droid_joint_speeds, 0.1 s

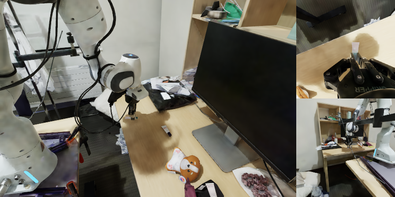R joints -4 17 21 -145 -14 160 52, 424 158 59, -3 3 -100, 38 93 2, 15. Camera 296 -464 635, 26 77 -58, 95 -33 0

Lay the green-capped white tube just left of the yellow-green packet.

[-0.46, -0.17, -0.16, -0.14, 0.28, 0.04, -1.16, 1.00]
